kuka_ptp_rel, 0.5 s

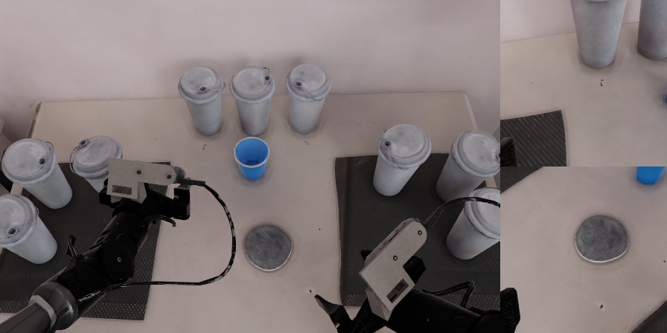R joints 40 48 -37 -1 36 -1, 196 -132 203, 56 51 -65, 67 -74 0, 93. L joints -24 84 -40 -47 -14 38, 390 159 152, 83 -18 -52, -20 -98 2, 93. Camera -2 -14 848, 52 2 -86, -1 -100 -3

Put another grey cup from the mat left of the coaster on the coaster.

R: GRIP(93.4)
L: PTP_REL {A1 1.83, A2 -1.86, A3 9.19, A4 1.12, A5 -11.10, A6 -7.74}
L: GRIP(93.3)
